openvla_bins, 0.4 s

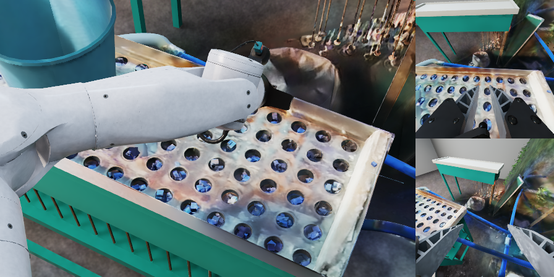R 483 54 739, 8 -28 96, 100 3 -8, 82. L 93 -83 946, 26 -9 96, 92 33 -22, 19. Camera 865, -2 -61 -79

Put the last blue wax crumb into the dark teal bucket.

128 128 128 128 128 128 253 168 150 134 123 141 145 65
